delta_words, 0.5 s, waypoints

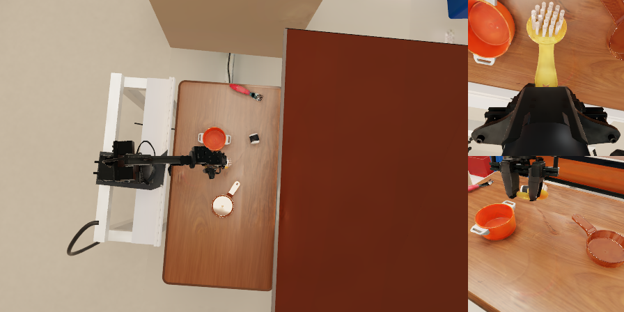R -88 1164 68, -27 96 -5, 19 1 -98, 26. Camera 1300, 0 100 8, 100 0 0

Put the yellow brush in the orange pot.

R left 2 down 8 away 70 tipnear 3 ccw 12 tipleft 7 close 26
